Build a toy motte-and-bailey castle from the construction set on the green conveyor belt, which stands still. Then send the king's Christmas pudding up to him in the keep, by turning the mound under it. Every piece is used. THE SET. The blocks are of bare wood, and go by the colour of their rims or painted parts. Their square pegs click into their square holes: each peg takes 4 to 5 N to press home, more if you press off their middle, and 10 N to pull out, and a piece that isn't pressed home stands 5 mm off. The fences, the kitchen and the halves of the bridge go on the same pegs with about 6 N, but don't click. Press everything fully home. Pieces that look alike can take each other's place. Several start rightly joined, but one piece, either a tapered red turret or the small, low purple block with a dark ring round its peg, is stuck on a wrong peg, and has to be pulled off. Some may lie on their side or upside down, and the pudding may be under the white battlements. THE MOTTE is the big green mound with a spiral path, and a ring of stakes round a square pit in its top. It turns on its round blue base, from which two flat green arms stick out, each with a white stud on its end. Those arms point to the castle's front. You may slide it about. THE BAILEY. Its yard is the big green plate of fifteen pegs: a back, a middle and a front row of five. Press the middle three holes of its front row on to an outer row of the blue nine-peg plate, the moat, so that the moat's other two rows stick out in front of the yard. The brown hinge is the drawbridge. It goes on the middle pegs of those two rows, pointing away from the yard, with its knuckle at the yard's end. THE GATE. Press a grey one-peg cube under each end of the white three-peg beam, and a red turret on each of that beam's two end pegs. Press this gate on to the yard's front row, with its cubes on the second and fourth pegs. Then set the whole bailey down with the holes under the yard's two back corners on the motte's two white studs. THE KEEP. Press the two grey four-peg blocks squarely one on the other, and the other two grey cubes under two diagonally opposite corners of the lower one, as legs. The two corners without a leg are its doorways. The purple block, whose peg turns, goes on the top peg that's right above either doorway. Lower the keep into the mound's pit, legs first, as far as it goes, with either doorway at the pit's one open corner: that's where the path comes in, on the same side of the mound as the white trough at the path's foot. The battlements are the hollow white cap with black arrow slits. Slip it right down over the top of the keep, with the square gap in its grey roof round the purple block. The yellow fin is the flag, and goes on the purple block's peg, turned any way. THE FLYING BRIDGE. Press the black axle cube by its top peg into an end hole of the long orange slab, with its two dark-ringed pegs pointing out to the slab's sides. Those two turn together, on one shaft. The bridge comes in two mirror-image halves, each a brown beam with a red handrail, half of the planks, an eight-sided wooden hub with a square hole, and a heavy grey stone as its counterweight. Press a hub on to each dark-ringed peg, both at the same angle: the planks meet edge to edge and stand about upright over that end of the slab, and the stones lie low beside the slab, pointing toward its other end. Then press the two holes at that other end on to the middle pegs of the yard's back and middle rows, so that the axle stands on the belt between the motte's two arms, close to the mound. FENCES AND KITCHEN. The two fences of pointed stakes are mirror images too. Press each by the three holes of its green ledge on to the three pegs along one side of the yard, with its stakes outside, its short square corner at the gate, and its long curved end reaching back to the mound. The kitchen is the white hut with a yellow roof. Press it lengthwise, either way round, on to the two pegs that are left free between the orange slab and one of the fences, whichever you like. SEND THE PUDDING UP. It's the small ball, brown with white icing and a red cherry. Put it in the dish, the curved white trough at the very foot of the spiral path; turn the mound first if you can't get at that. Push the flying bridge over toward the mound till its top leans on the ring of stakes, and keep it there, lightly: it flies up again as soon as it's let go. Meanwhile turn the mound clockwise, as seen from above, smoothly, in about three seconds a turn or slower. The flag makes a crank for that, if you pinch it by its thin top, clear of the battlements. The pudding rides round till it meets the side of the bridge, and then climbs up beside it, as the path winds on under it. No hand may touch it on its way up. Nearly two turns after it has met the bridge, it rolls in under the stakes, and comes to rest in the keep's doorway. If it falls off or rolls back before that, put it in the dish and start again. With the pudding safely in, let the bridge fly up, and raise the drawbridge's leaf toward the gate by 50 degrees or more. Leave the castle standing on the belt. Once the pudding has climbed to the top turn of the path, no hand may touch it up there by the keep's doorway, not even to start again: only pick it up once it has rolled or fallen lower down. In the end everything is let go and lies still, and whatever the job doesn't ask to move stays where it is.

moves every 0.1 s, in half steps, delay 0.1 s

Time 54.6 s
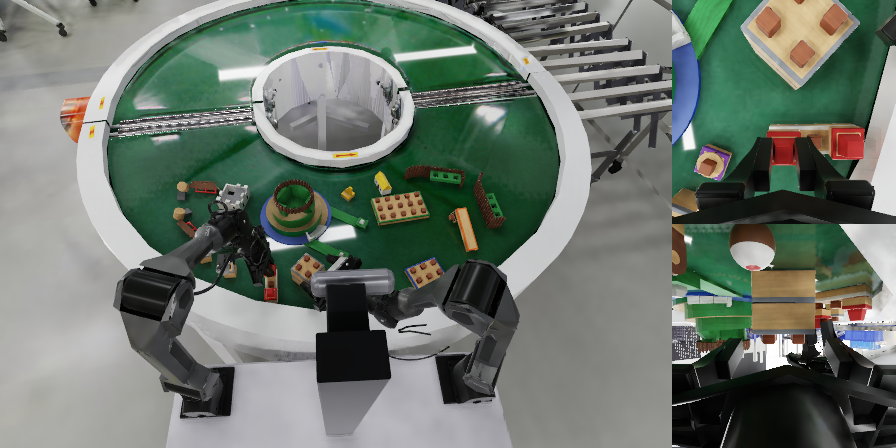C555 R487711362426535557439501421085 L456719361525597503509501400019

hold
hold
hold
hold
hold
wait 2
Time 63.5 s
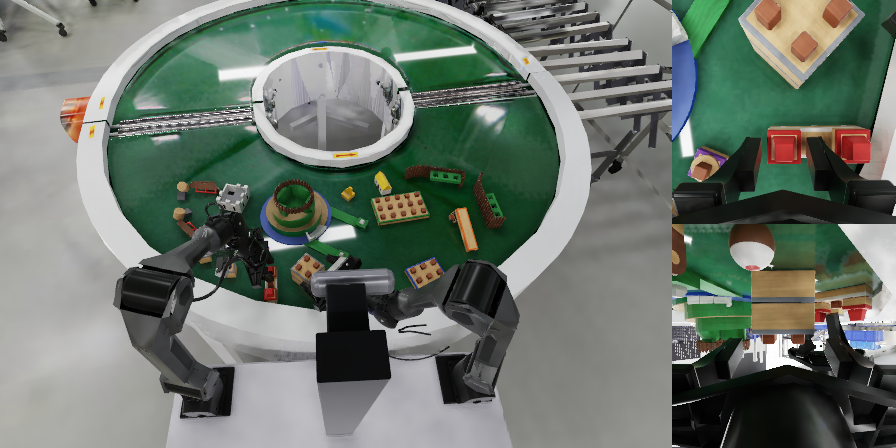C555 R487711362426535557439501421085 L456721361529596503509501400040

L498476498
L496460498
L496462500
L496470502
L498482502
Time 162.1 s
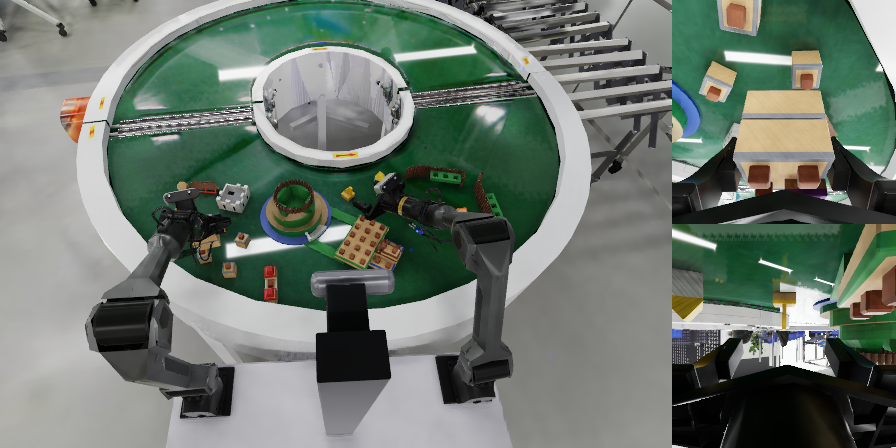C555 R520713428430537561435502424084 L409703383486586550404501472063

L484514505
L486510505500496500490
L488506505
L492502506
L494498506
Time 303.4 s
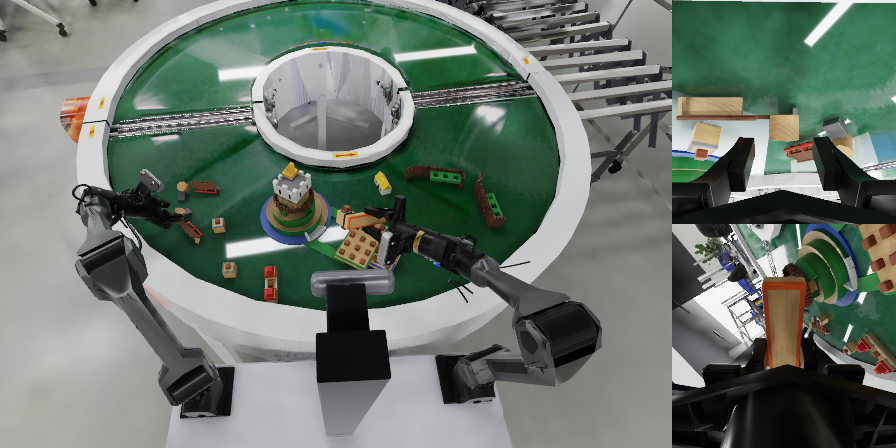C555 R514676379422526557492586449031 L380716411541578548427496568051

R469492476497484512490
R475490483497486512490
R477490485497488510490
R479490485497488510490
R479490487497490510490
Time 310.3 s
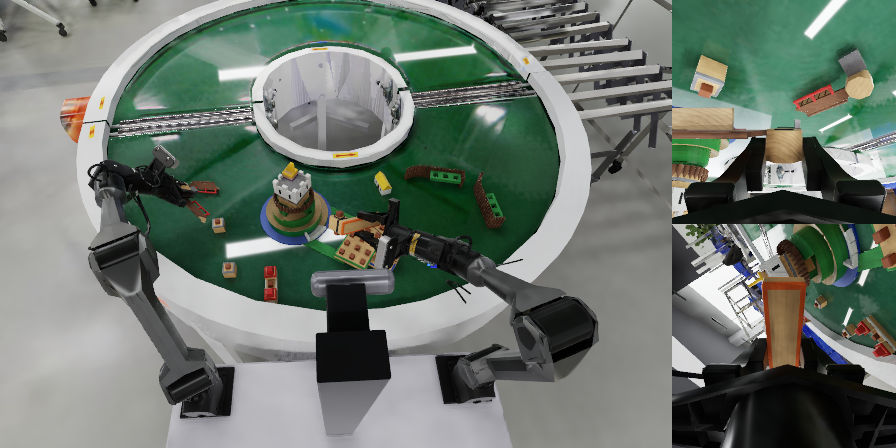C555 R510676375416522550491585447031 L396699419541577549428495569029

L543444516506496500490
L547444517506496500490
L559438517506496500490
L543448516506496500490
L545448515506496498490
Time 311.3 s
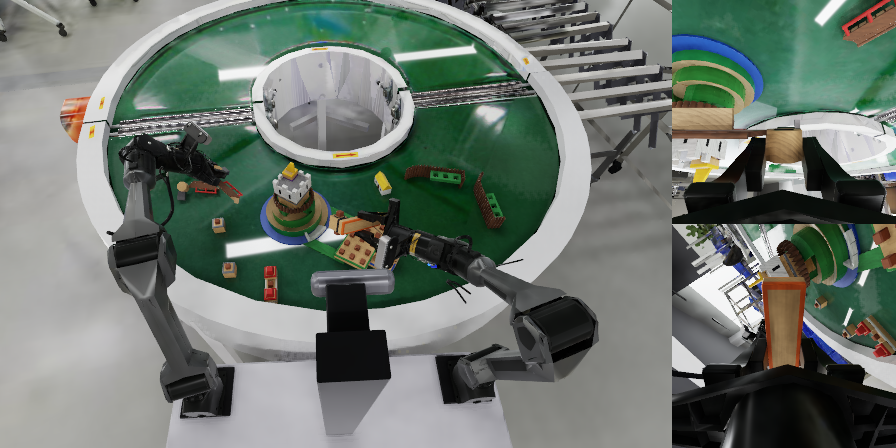C555 R510676375416522550491585447031 L419684422545575548428498570029

L562442510508496496490
L546450509508496498490
L546450507508496496490
L552448505506494496490
L562444504506494494490
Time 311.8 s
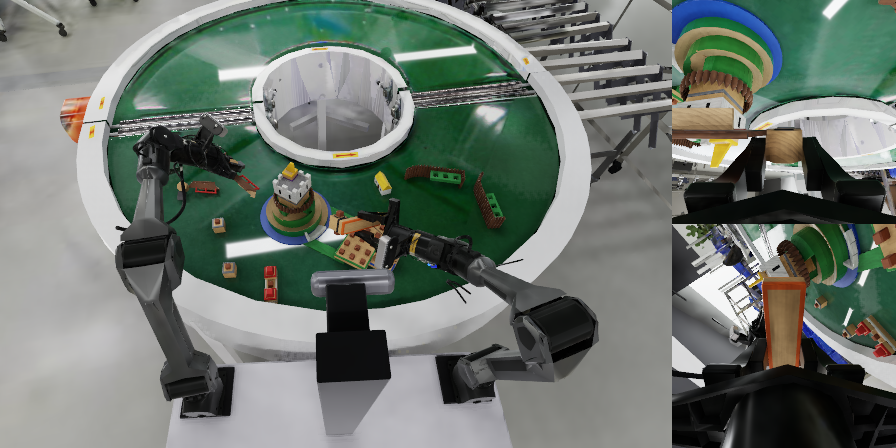C555 R510676375416522550491585447031 L433677422548574548428501570029

L546452505508496496490
L548452503508496496490
L552450501508494494490
L564444498506494492490
L546452501508494494490
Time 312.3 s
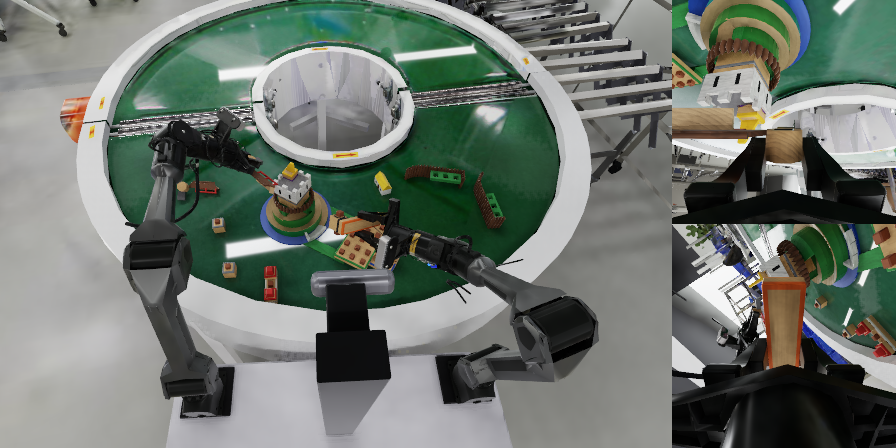C555 R510676375416522550491585447031 L447671419551573546429506570029

L546452499508494494490
L550454495508496494490
L563450492506496492490
L546456499508496494490
L544456495506494492490
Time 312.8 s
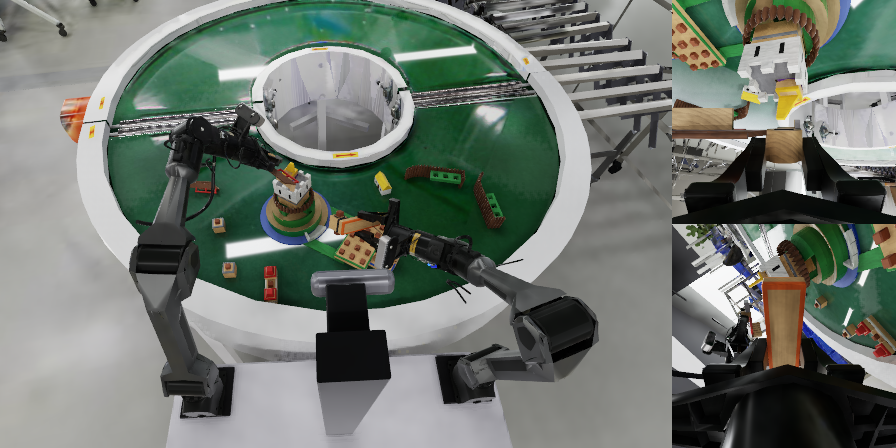C555 R510676375416522550491585447031 L458666415554571544430509571029

L549454491506494492490
L561452483505494490490
L546458493506496492490
L547460491506496492490
L549460487504494492490
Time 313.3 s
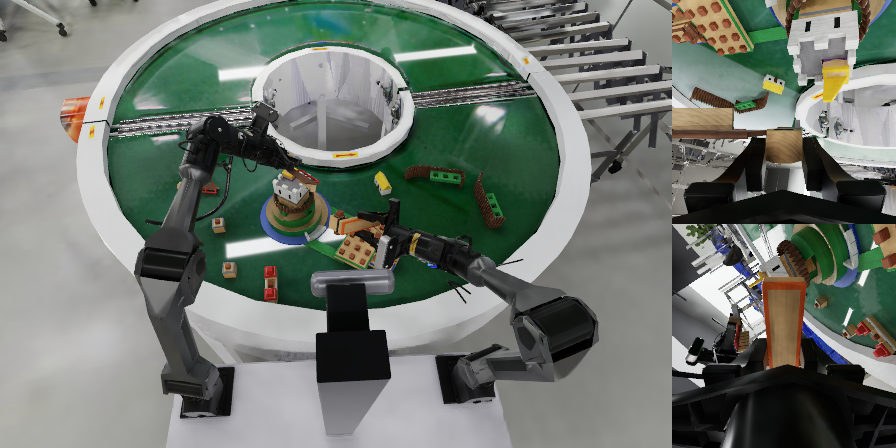C555 R510676375416522550491585447031 L471660410559570542432515571029

L561456477503496490490
L545462487504496492490
L543464484504496492490
L547466479502496492490
L558466471501496490490
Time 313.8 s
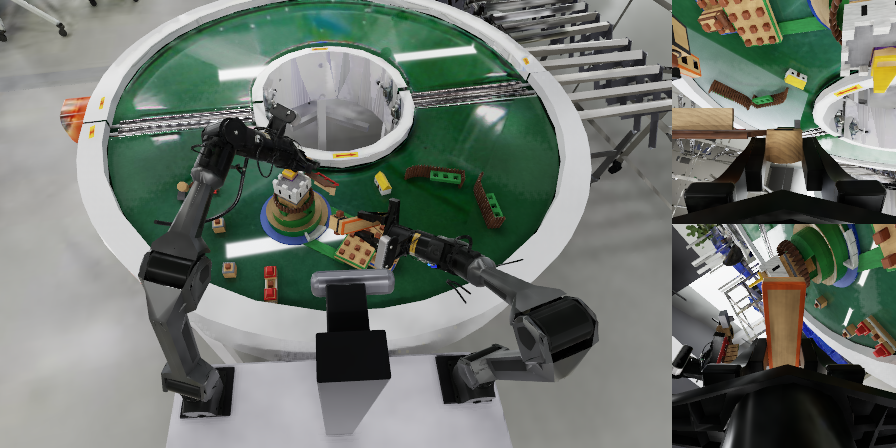C555 R510676375416522550491585447031 L482657403562569539433520571029

L543472482500496492490
L543480480498496492490
L546486475496496492490
L552486467494496494490
L541488476496496494490
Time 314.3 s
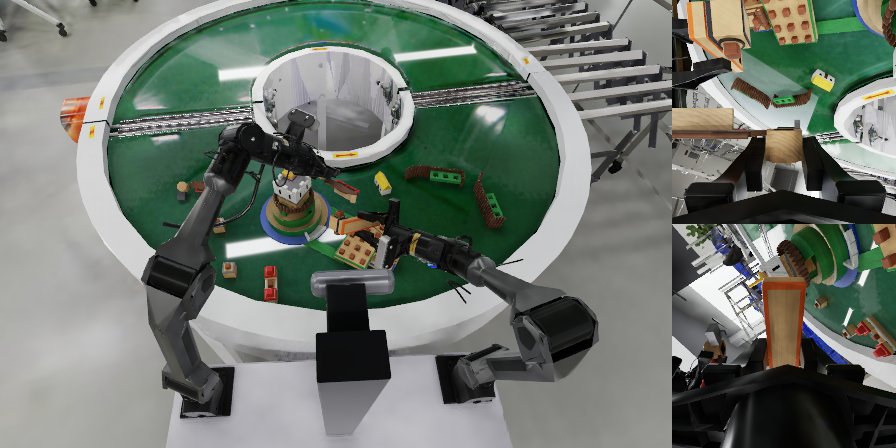C555 R510676375416522550491585447031 L494654394566568533435528571029

L527502488496496498490
L516516495496496500490
L512522499498496500490
L510520501498494500490
L510512507502494500490
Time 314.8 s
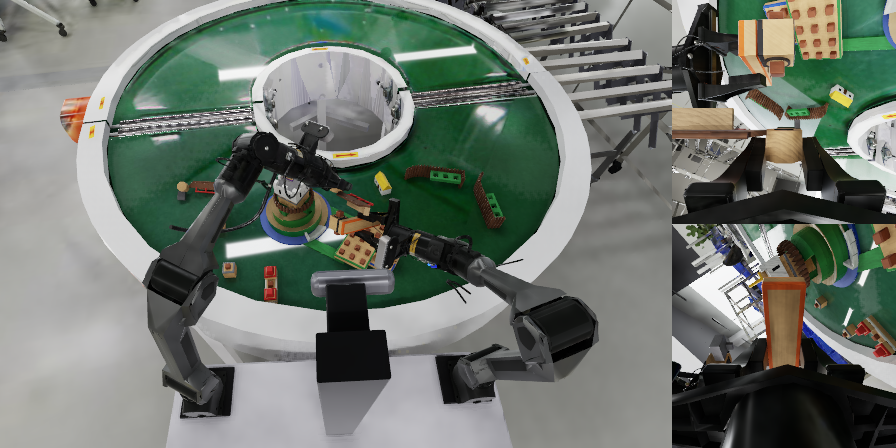C555 R510676375416522550491585447031 L500657386566570526437534570029

L509504513504494498490
L507502516504492498490
L507502516504492498490
L507504516504492498490
L505504518506494498490
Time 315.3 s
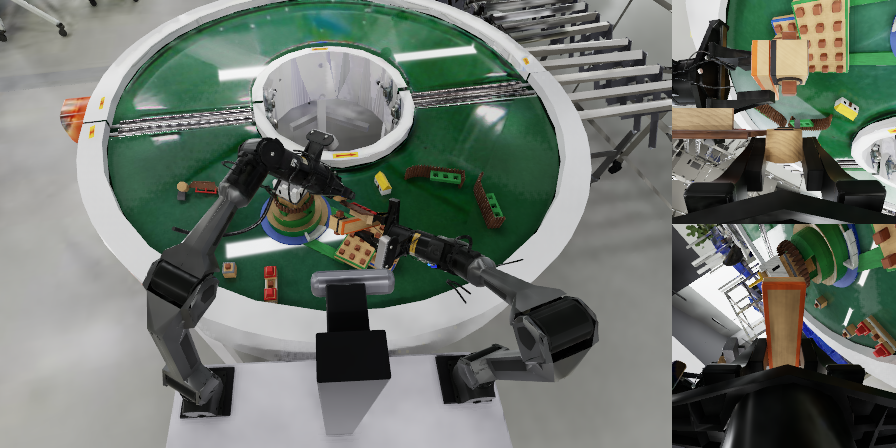C555 R510676375416522550491585447031 L502660383565572522437536568029

L503500522508494496490
L503494526510492497490
L503490526510492497490
L502488528510492497490
L502488528510492497490
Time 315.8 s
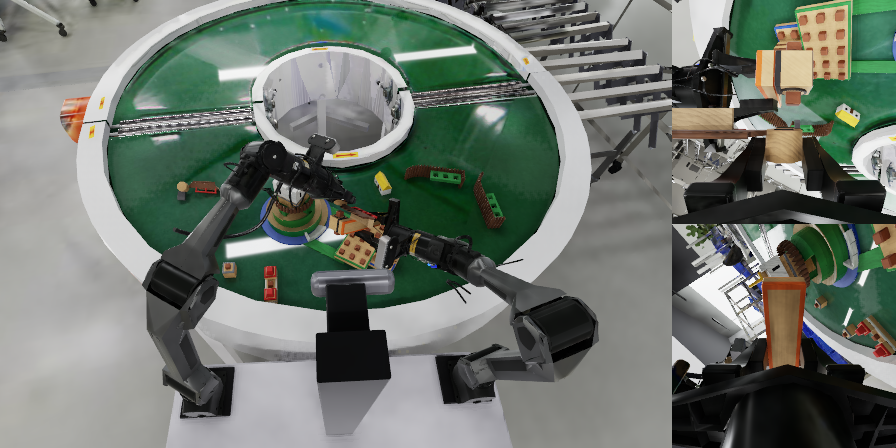C555 R510676375416522550491585447031 L502662382565573520437537568029

L502488530512492497490
L502488530512492497490
L502488530512492495490
L500488530512492495490
L500488530510492495490
L502488530510492497490
L502490530510492497490
L502488530510492495490
L497490546516492497490
L493492560520490499490
L493490558520490499490
L495490552518490499490
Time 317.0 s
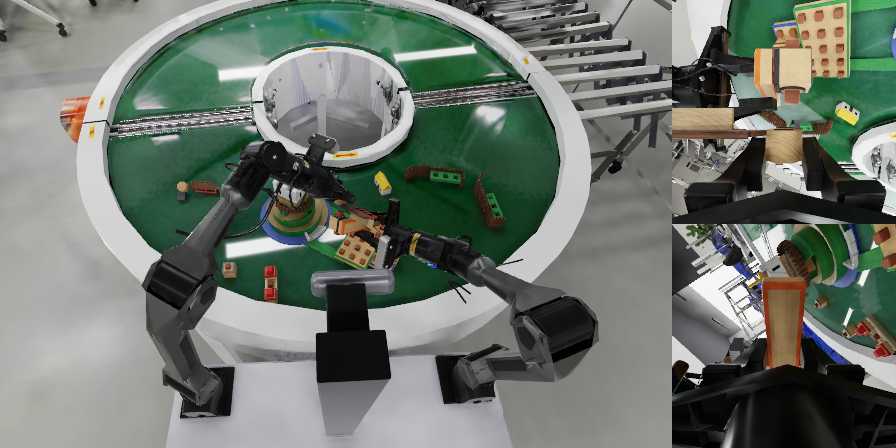C555 R510676375416522550491585447031 L502662382565573522436536568029

L500490532510492497490
L507490514504494494490
L505490516504494494490
L503490520504494494490
L503490522506494494490
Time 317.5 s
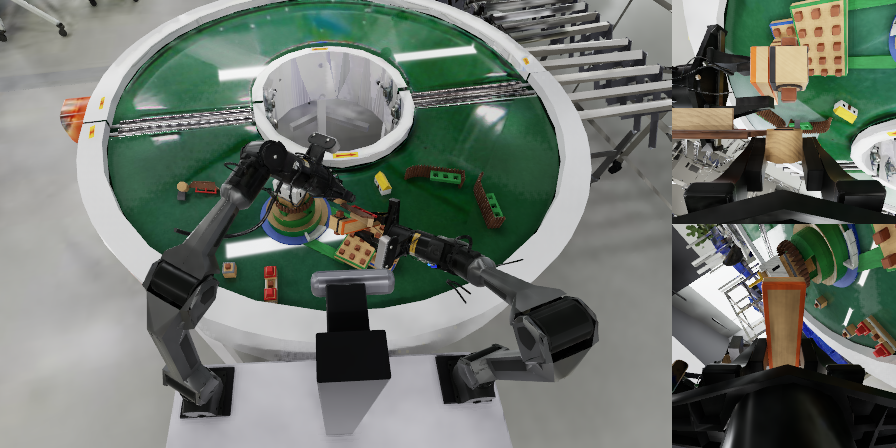C555 R510676375416522550491585447031 L502662382564573522436535569029

L503490524508492494490
L501490526508492494490
L501490526508492494490
L502490528508492494490
L502490528508492494490
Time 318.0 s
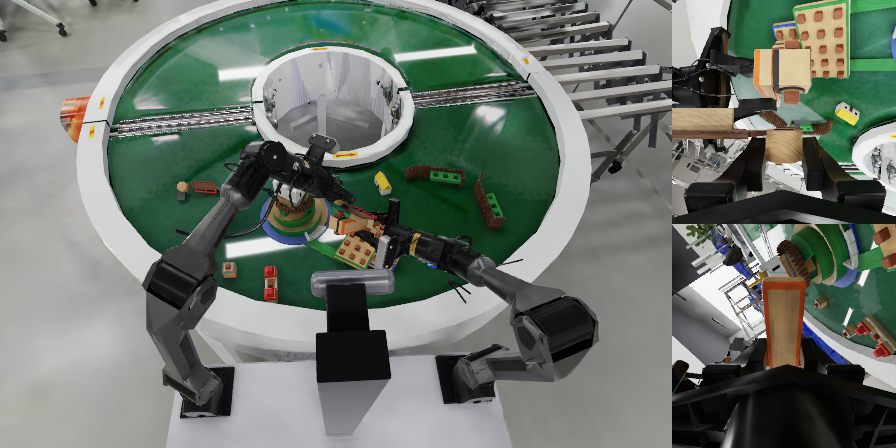C555 R510676375416522550491585447031 L502662382565573521437536568029

L502488528508492494490
L502490528508492494490
L502490528508492494490
L502488528508492494490
L502490528508492494490
L498490542512488497490
L493492556514484497490
L493490556514484497490
L495490552514486497490
L502490530510492495490
L507490514506498494490
L505490516506498494490
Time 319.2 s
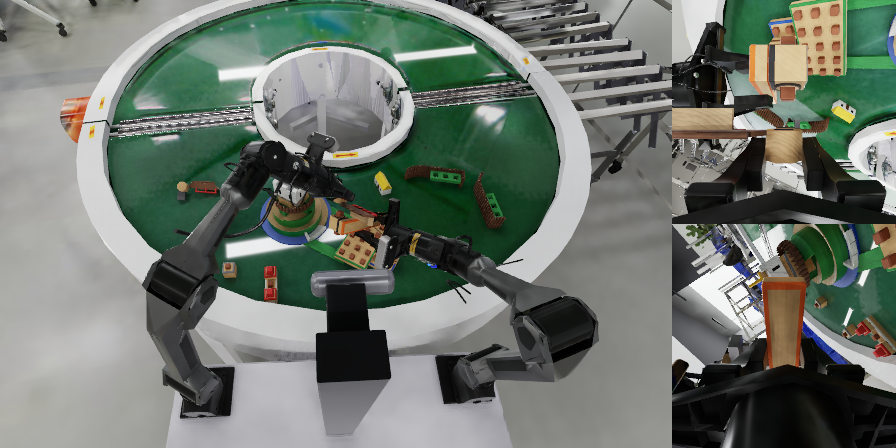C555 R510676375416522550491585447031 L502662383564573523435535567029

L503490520506496494490
L501490524508494496490
L501492526510494497490
L501492526510494497490
L501490526510494497490
L501490526510494497490
L501490526510494497490
L501490526510494497490
L501490526510494497490
L501490526510494497490
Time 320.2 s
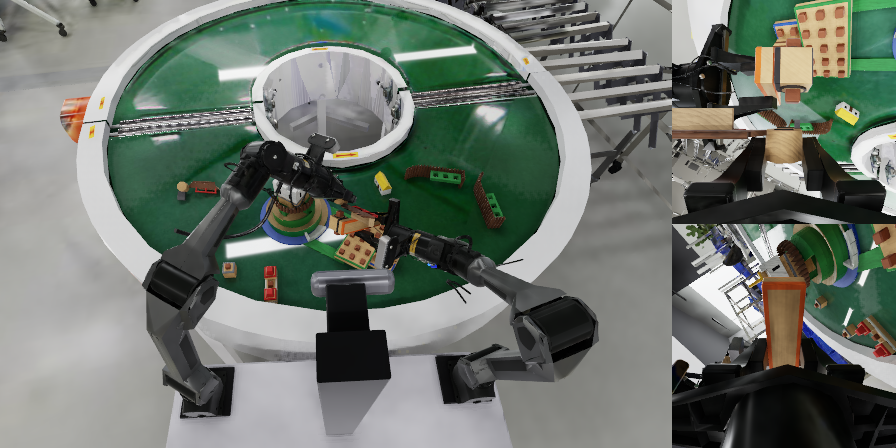C555 R510676375416522550491585447031 L502662383565573522436537568029

L499492520508496498490
L499496514
L497498512
L499498512
L499496512
L499498512
L499498512
L499498512
L499498512
L499498512
L499498510
L499498510
L499500510
L499500510
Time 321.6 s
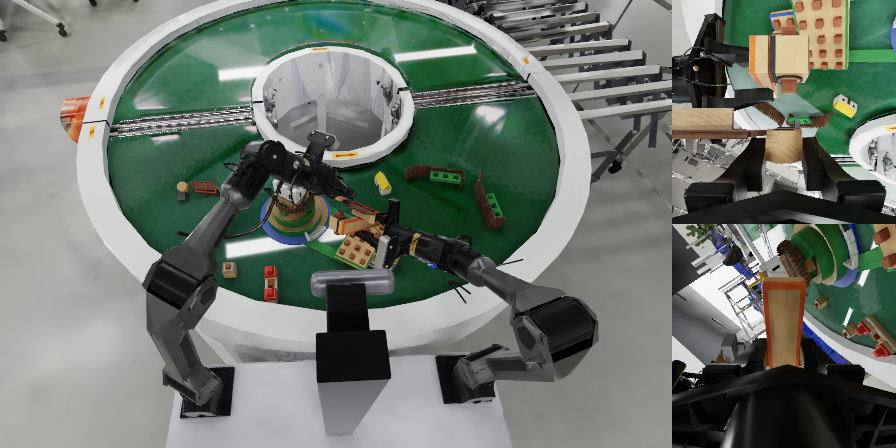C555 R510676375416522550491585447031 L502661384565572525436535568029

L499500510
L500500508
L500502506
L500502504
L500502504
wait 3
L500508498500502498490
L498514492498506494490
L501520486498510492490
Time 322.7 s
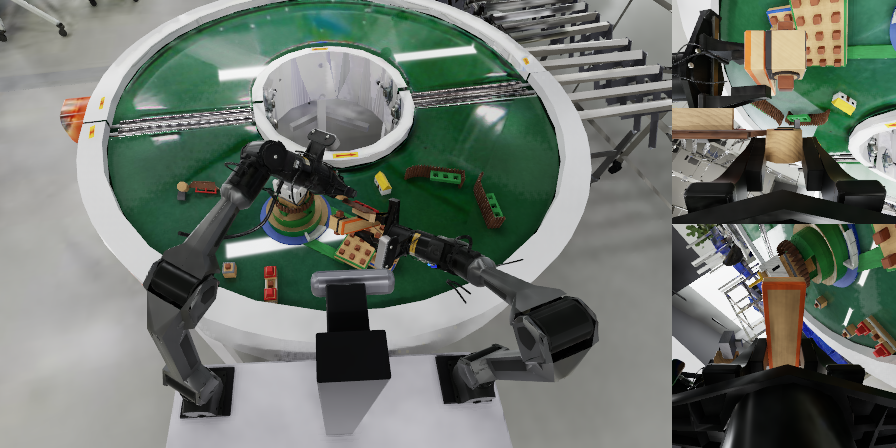C555 R510676375416522550491585447031 L503662385566571525436535569029

L499516482498510492490
L501506484498508492490
L501502482498504494490
L499504482
L499508480
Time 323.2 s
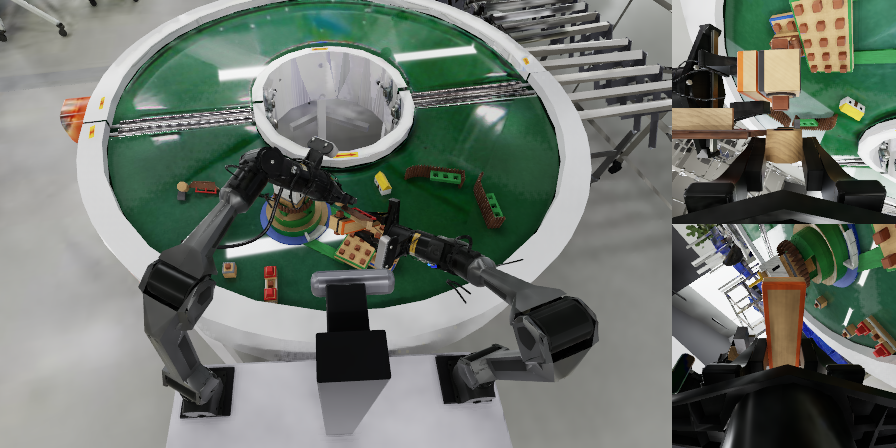C555 R510676375416522550491585447031 L502665383569569522440536571029

L499510480
L501506482
L501500486
L503496488
L503496488
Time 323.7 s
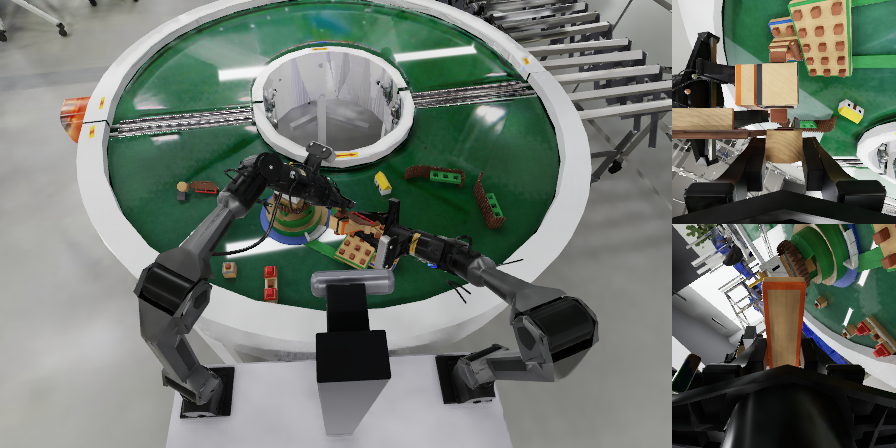C555 R510676375416522550491585447031 L502667383569569523440536571029

L503496486
L503496488
L501496486
L501496486
L503496486
L503498488
L503498488
L503498488
L503498488
L503498488
L503498488
L500498492
L500500494
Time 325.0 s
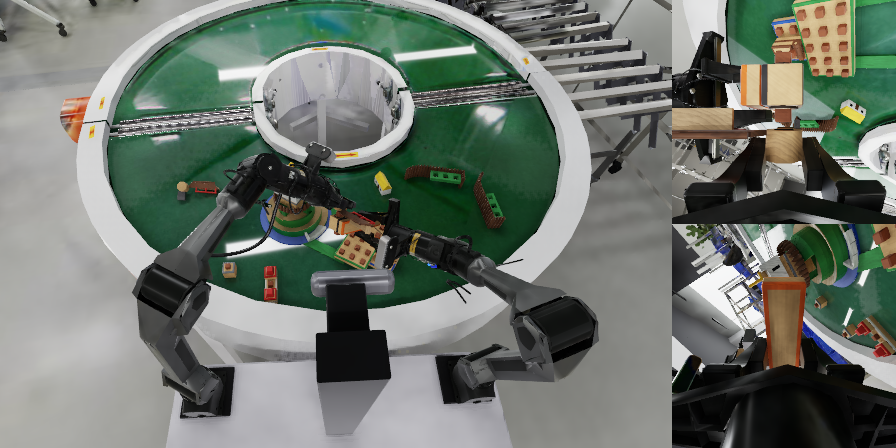C555 R510676375416522550491585447031 L502667382570568522440537571029

L500500494
L500502496
L500502496
L500502496
L500502496
L500502496
L500502496
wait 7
L500500498
L500502496
L500504496
L500504498
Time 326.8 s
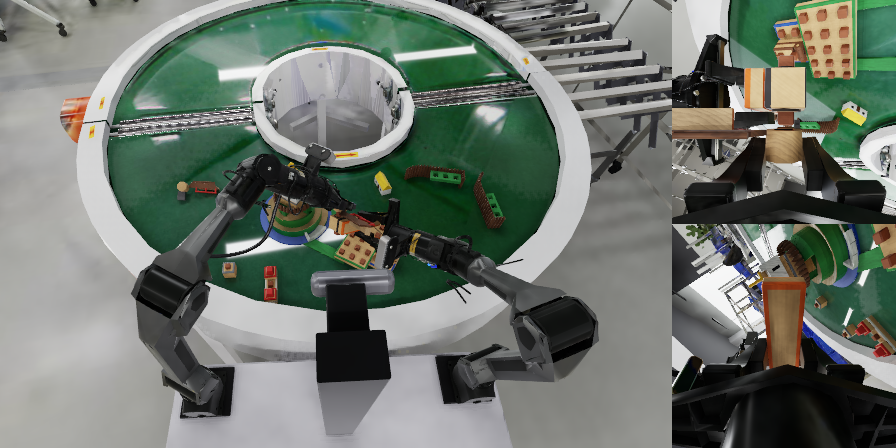C555 R510676375416522550491585447031 L502667381570568521441538571029

L502504498
L502504500
L502506500
L502508500
L502506496
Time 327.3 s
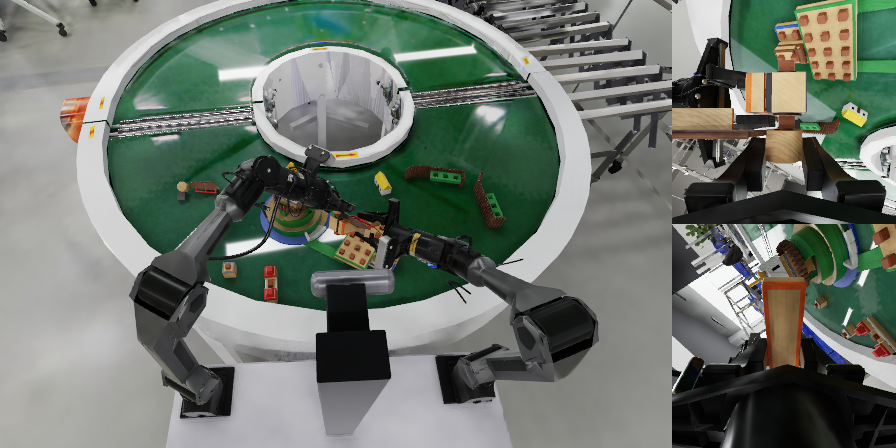C555 R510676375416522550491585447031 L502667380570568522441538571029

L502504494
L500502494
L498502494
L498506500
L496510506
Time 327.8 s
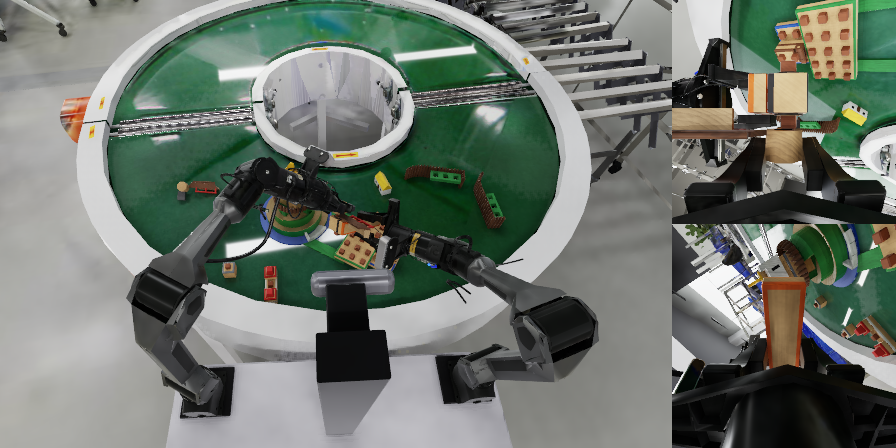C555 R510676375416522550491585448031 L501667380570568522441538571029

L499512510
L503514512
L509514511
L512514509
L510510505
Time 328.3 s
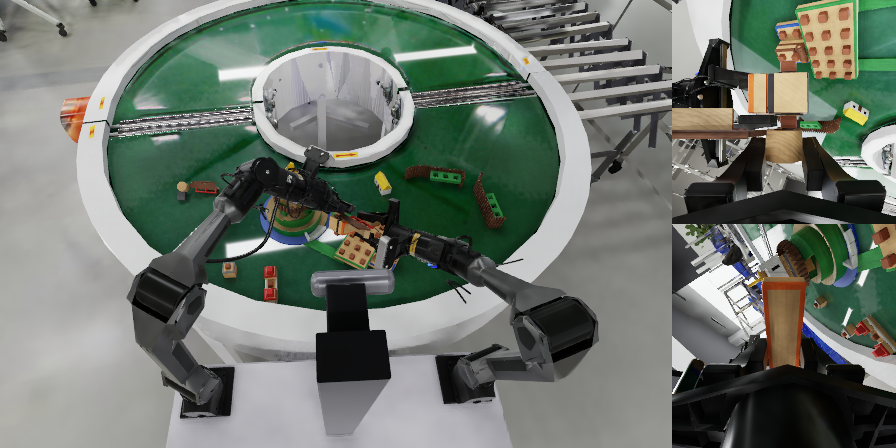C555 R510676375416522550491585448031 L502667380570567522442538572029

L510508501
L506506498
L500506500
R502486506500502506490 L496524492494504508490
R503470512499506512490 L495542484489508511490
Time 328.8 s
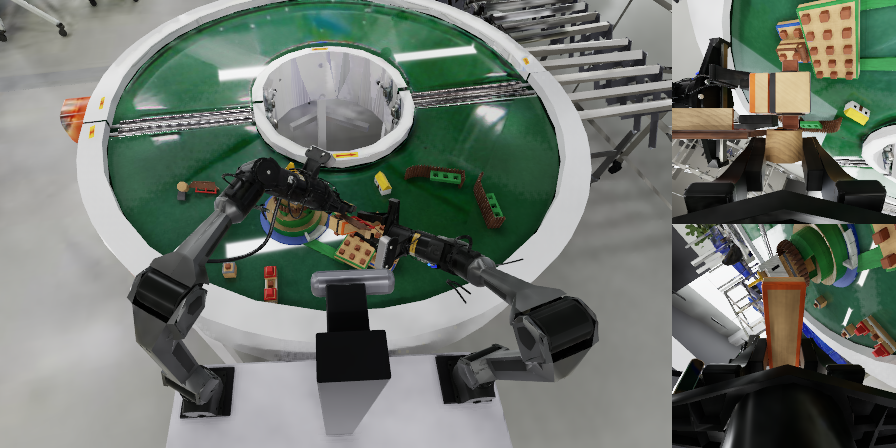C555 R510676375416522550491585447031 L502667379571567522442538572029

R505458516501508516490 L491552475483510515490
R507446520501510522490 L490562465479512519490
R507446520501510520490 L490560467479512517490
R507448520503508520490 L490560469481510517490
R507448520503508518490 L490558469481510517490
R507448520503508518490 L492558469481510517490
R505460516501506512490 L493550478485508513490
R505470512501504510490 L495540484487506511490
R503476510502504506490 L497534488489504509490
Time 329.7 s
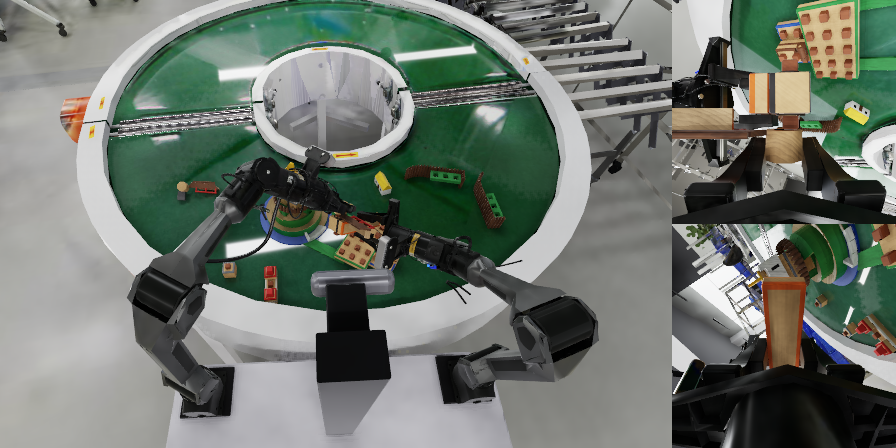C555 R510676375416522550490584447031 L502667379571567522442538572029

R503476510502504506490 L497536488489504509490
R504480508502502504490 L496530492492504508490
R504486508 L498526494494502506490
R502490506502502500490 L498522496494502506490
R502494504502500498490 L500518500496500504490
R502500502502500496490 L500512502498500502490
R502500502 L500512504
L500512504
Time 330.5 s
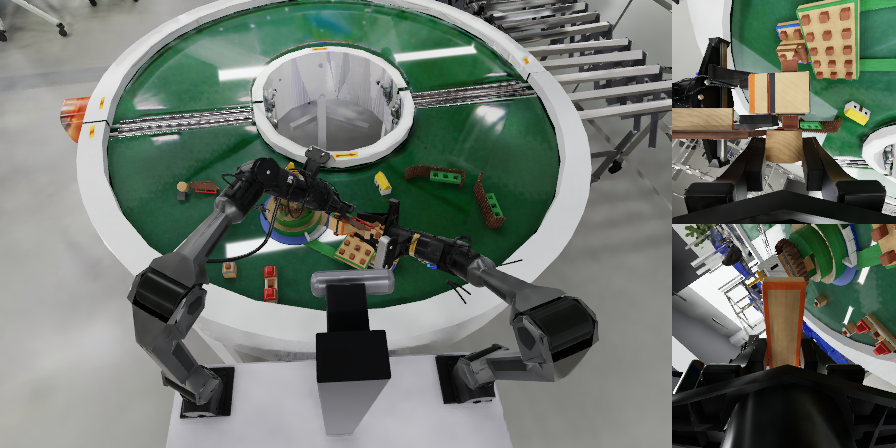C555 R510676375416522550490584446031 L502667379571567522442538572029

L500512502
L500512504
L500512504
L500512502
L500512502
L500512502
L500512504
L500512504
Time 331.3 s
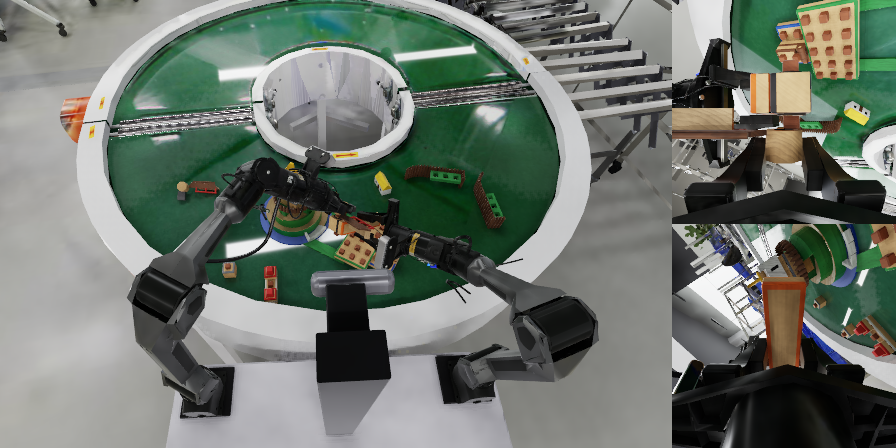C555 R510676375416523550491584447031 L502667379571567522442538572029

L500512502
L500512502
L500512504
L500512504
L500514508
L497518512
L497516512
L500516508
L496512506
L492512506
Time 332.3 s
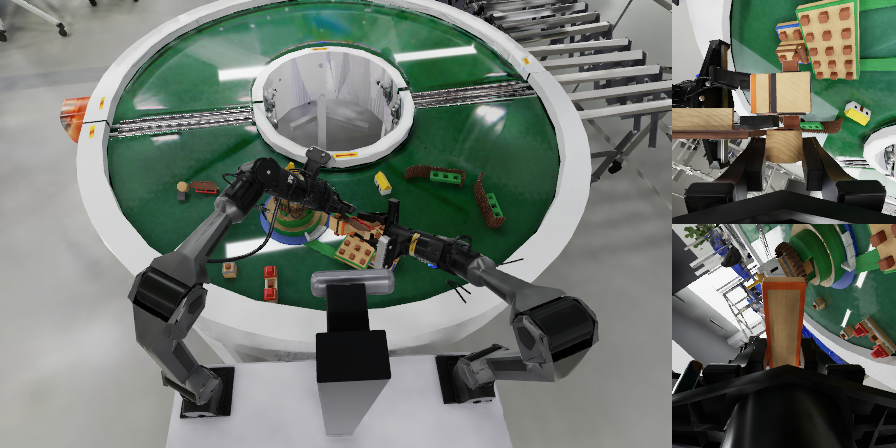C555 R510676375417523550492584447031 L502668380571567521442537573029

L494510502
L496508496
L502508494
L506508496
L508512502
L512516509
L507518514
L505522520
L497520518
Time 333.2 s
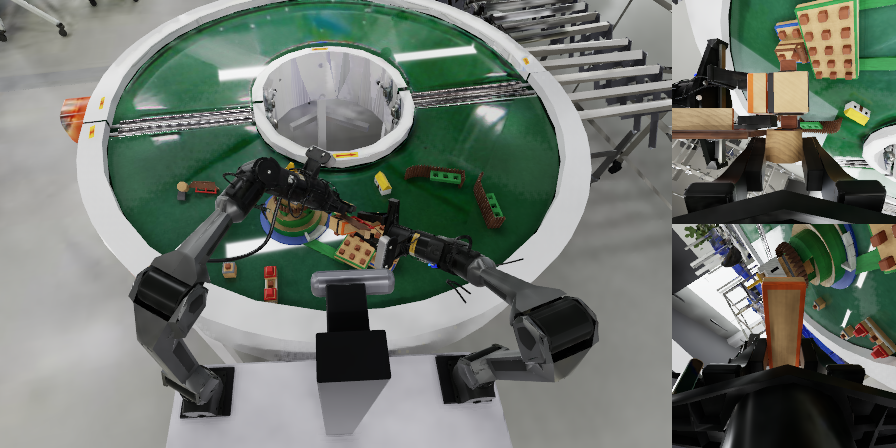C555 R510676375417523550492585447031 L502668380571567521442538572029

L489518517
L488512507
L486506499
L488502491
L491498485
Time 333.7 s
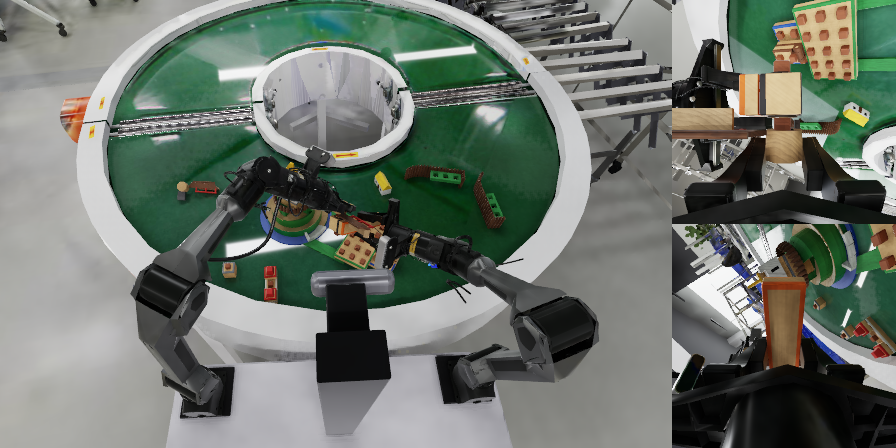C555 R510676375417523550492585447031 L502669381571567521442538572029

L497498486
R502504502 L503500486
R502506504 L504506496
R504506504 L508510502
R505482512500506508490 L501530488490504507490
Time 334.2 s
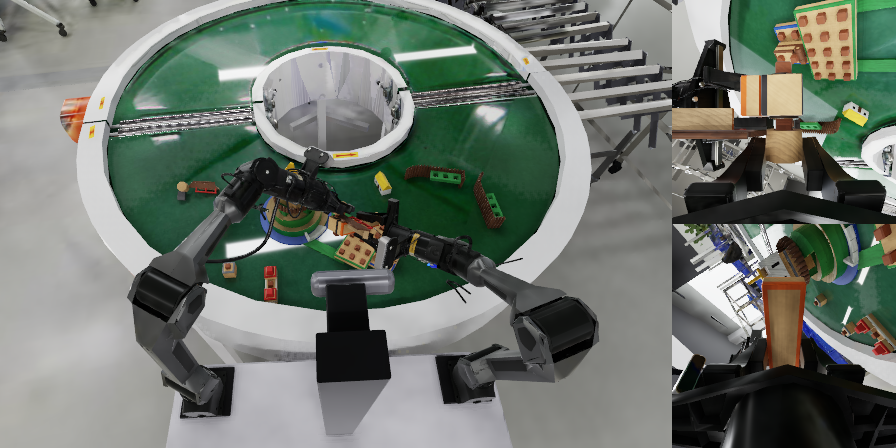C555 R510675375416522549491585448031 L501668380571567522442538572029

R509460521499510516490 L494548472483508515490
R512440527501512524490 L490566459477512521490
R516422533502516532490 L485582447470516526490
R514432529502514528490 L487574455473514522490
R514434529503514524490 L487572455475516523490
R514434529503512524490 L489572455475516523490
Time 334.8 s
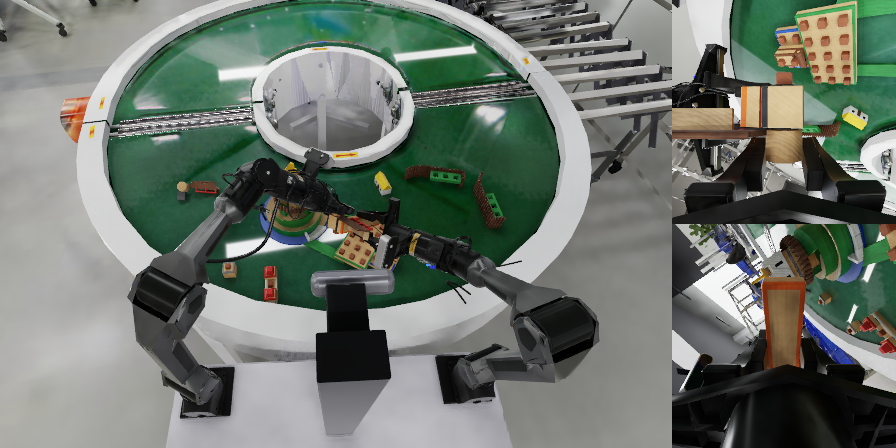C555 R510674375416520550488584447031 L501669379570568521441538571029

R516434529503512524490 L489572455475516523490
R513458523501508514490 L494554470483510515490
R509480515502506506490 L499536484489506509490
R506500508500502498490 L502518498496502504490
R504520500501498488490 L503500510502498498490
R504516502501498490490 L504502506
R506514502500500492490 L504506506
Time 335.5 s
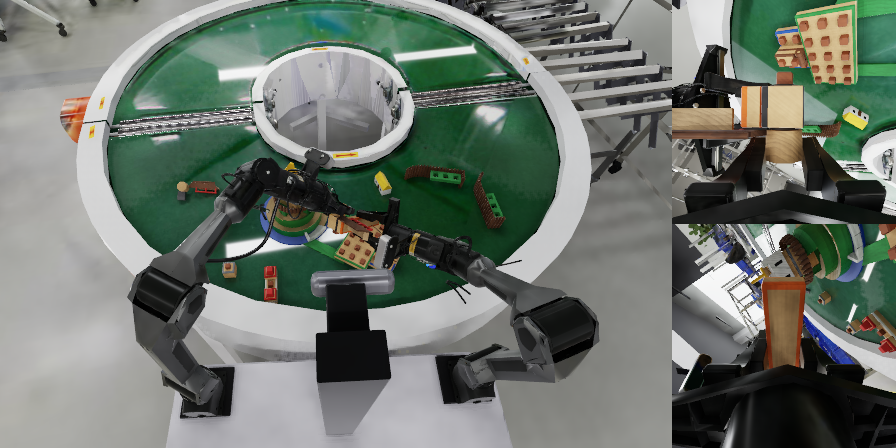C555 R509674375416520550489584447031 L501668379570569520442538572029

R504514502500500494490 L502506506
R504514502500500494490 L502506506
R504514502500500494490 L502506506
R504514502500500494490 L502506506
R504514502500500494490 L502506506
R504514502500500494490 L502506506
R504512502 L502504504
R502512502 L500502504
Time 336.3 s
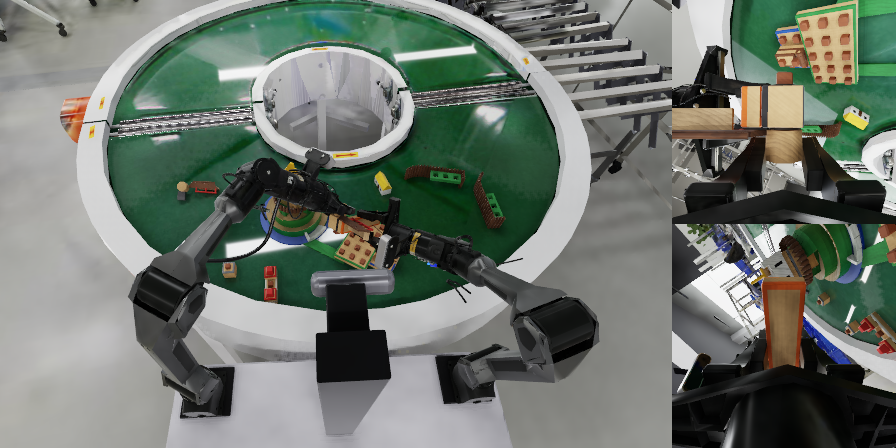C555 R510674375416521550490584447031 L502669379570568520442538572029

R500510500 L500502504
R500508500
R500508500
R500508500
R500508500
R500508500
R500508500
R500506500
R500504500
R500504500
R500504500
R500504500
R500504500
R500504500
R500504500
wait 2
R502480508500506508490 L497518486494508504490
R505456516501510518490 L494538470488518505490
R509436523501512526490 L489556455481522513490
R512418529502516534490 L485574443473524518490
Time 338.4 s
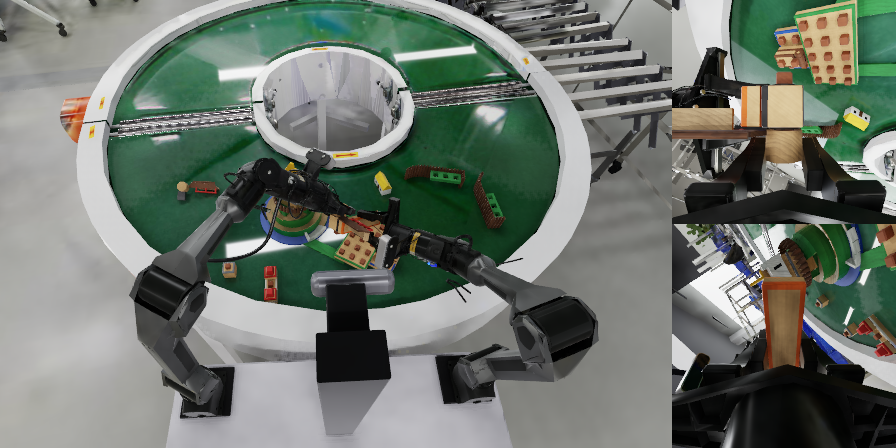C555 R510675376416521550490585448031 L502669380571568520443538573029

R518398533502518542490 L481588443469522524490
R524378539503520548490 L477600441468522528490
R531356546505524556490 L475612440466522532490
R539336550506526564490 L473626438464522536490
R537340548506524562490 L474624436464522536490
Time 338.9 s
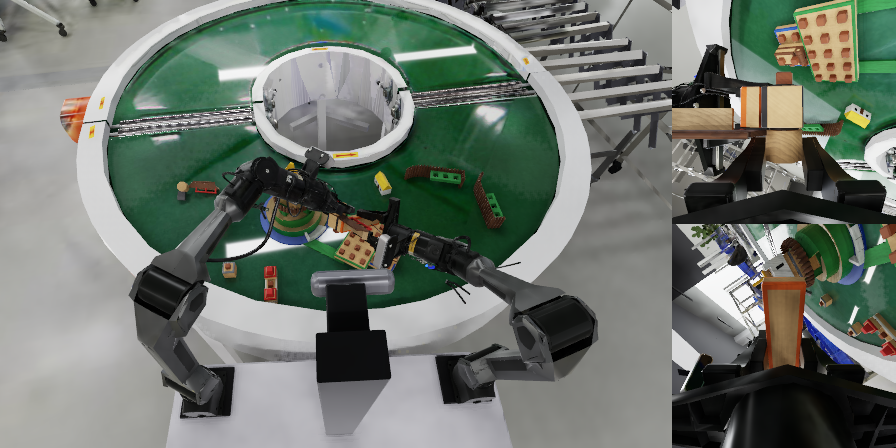C555 R510674376417519552487584448031 L501669380571568520443538573029

R536346544507522558490 L474624432462524534490
R536346542505520558490 L474626430462524534490
R536346540505520558490 L474626430460524534490
R530370534503516548490 L478612431462524530490
R522392529502512538490 L482596433464524526490
R517414523500510530490 L486584435469524522490
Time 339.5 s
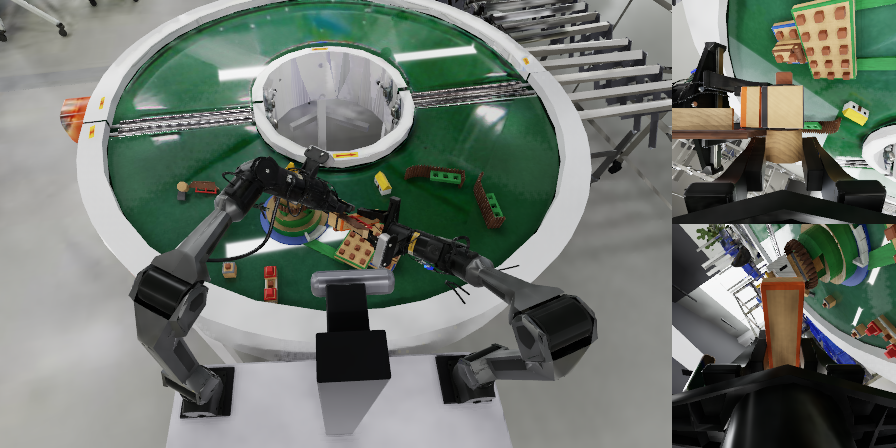C555 R510674377417518553486584448031 L501669381571567521443537573029

R513434517501508522490 L487570441473522518490
R511452513503504514490 L492550457479516511490
R508470508504502506490 L497532474488510505490
R506490502502500498490 L501512488496506500490
R502510494501496490490 L504494502502500494490
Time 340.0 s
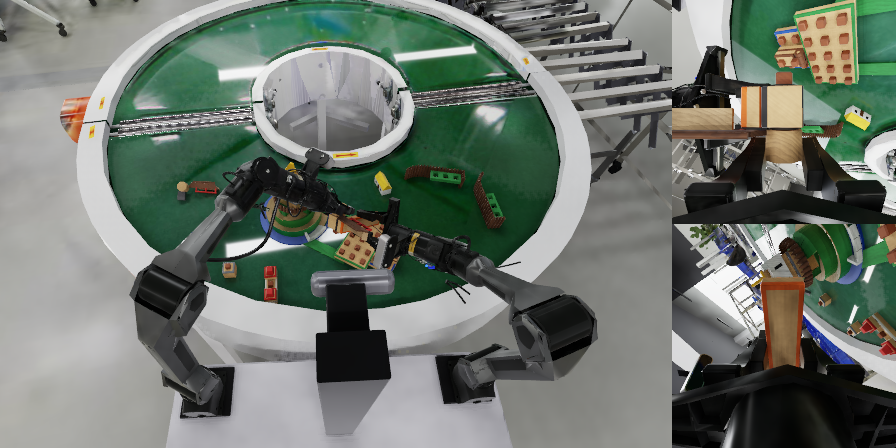C555 R510675376416520551488584447031 L501670380571568519444538573029

R502506496500498494490 L504496498
R502502498 L504498498
L504496498
L504496498
L504496498
L504496496
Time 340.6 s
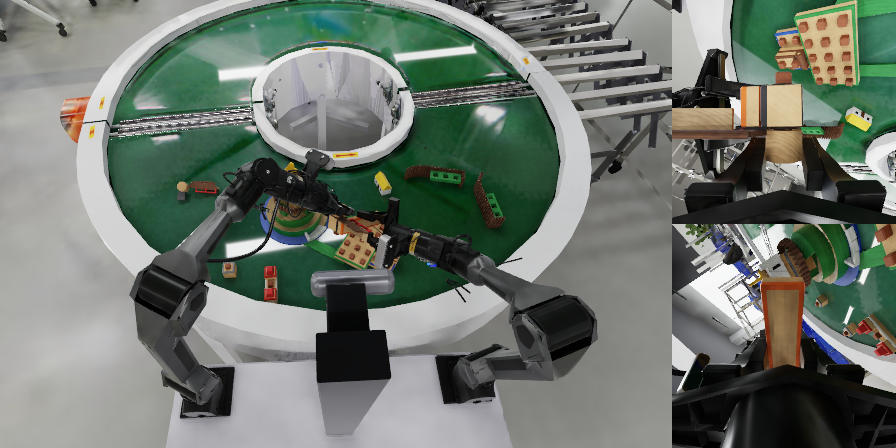C555 R510675376416522550491584447031 L502670380571568519444539573029

L504496496
L504494498
L504494498
L502494498
L502494498
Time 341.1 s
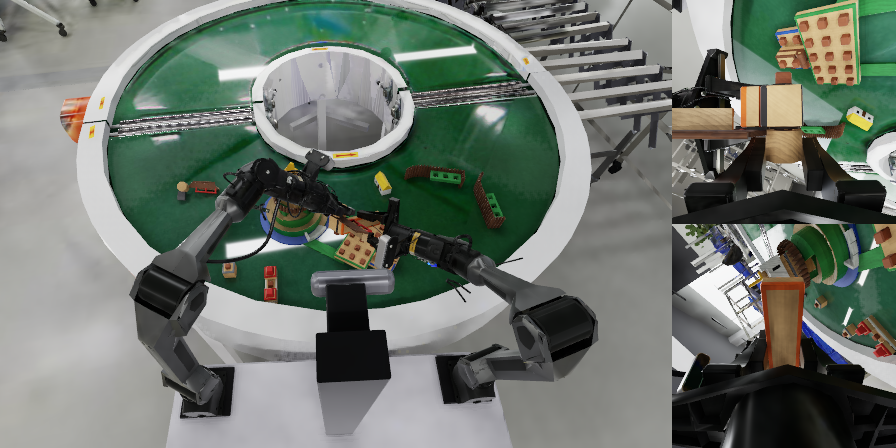C555 R510675376416522550491585447031 L502670380571567518444539574029

L502496498
L502496496
L500500500500500500524
L498504502500500500524
L496500500500500500518
R498492498 L494500498
R496490498 L484492493
R496490500 L477484489
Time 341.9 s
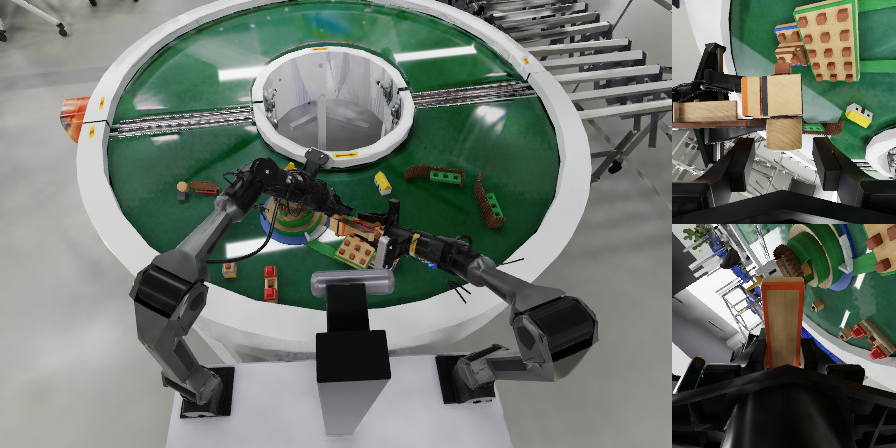C555 R511677376417524551492584447031 L501670381572567520444538573051

R496490500 L469474484
R496490498 L465470480
R496490498 L475478481
R496490500 L487492483
R496490500 L495500488496502504500
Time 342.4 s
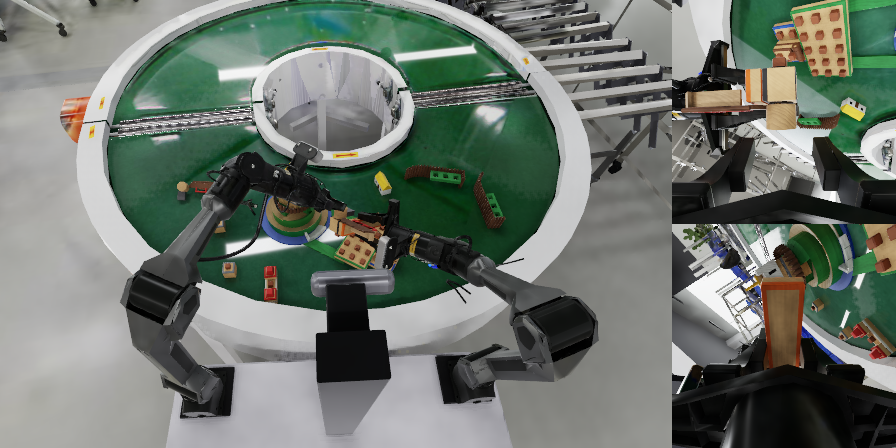C555 R511677376417524550492584447031 L496664380572566521444538573051

R496490500 L497504490496502504500
R496490500 L497504490496502504500
R496490500 L497506490496502504500
R496490500 L497506490496502504500
R496490500 L497506490496502504500
